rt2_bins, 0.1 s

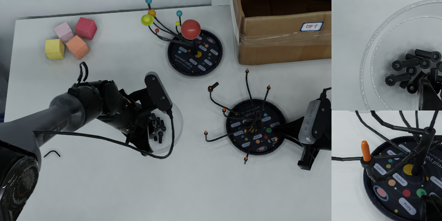R 355 -159 16, 31 79 -52, 93 -36 0, 0. L 358 113 24, 11 -25 -96, -91 -42 1, 14. Camera 20 -23 884, 40 11 -91, 2 -99 -11

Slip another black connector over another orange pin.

0 128 128 128 128 128 128 255 128 128 128 128 128 128 221
